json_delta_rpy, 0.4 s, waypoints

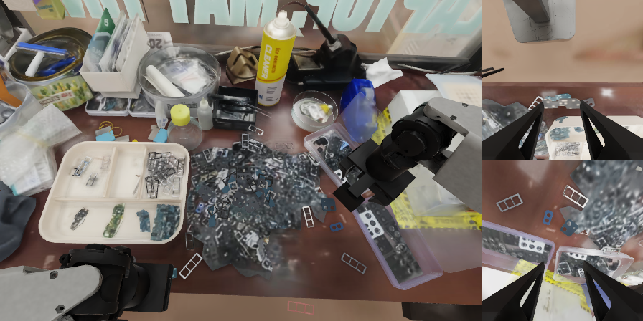R 514 -287 82, -1 -1 -100, 81 59 -1, 65. L 340 134 55, 0 -1 -100, 8 100 -1, 59. Camera 323 -8 586, 45 -6 -89, -4 -100 5

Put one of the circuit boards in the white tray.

{"right": {"position": {"x": -96.7, "y": 11.7, "z": 2.6}, "rotation": {"roll": 0.0, "pitch": 0.0, "yaw": 11.7}, "grip": 0.76}, "left": {"position": {"x": 110.8, "y": 56.6, "z": 13.9}, "rotation": {"roll": 0.5, "pitch": -0.5, "yaw": 0.7}, "grip": 0.54}}
